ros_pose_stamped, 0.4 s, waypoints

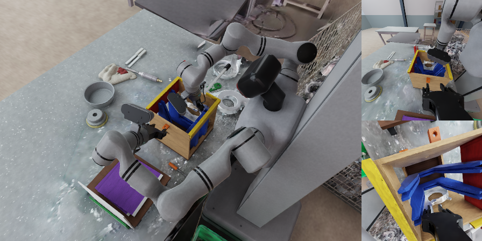R 289 -16 190, 3 -32 -95, 93 -34 14, 33. L 316 237 302, 9 -70 -70, -99 -13 0, 44. Camera -27 595 1090, 31 -46 -83, -83 -56 0
right_pose: {position: {x: 0.2887, y: -0.0162, z: 0.1900}, orientation: {x: 0.813, y: 0.558, z: -0.082, w: 0.144}}
right_gripper: {position: 0.0332}
left_pose: {position: {x: 0.3157, y: 0.2366, z: 0.3023}, orientation: {x: 0.694, y: -0.608, z: 0.289, w: 0.253}}
left_gripper: {position: 0.0438}

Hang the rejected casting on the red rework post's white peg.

right_pose: {position: {x: 0.2897, y: -0.0172, z: 0.1897}, orientation: {x: 0.814, y: 0.557, z: -0.082, w: 0.142}}
right_gripper: {position: 0.0000}
left_pose: {position: {x: 0.3158, y: 0.2367, z: 0.3024}, orientation: {x: 0.694, y: -0.609, z: 0.289, w: 0.253}}
left_gripper: {position: 0.0442}
